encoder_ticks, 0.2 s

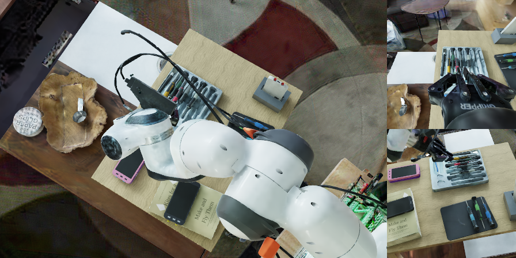R joints 5 50 2 -94 -62 127 -47, 660 -62 299, 10 -68 -73, -99 -15 1, 16. Camera 331 192 1643, 16 -17 -97, -74 -68 0
2104,2622,2071,975,1344,3493,1517,16

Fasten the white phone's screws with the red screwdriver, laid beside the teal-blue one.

2117,2654,2065,999,1326,3497,1534,16
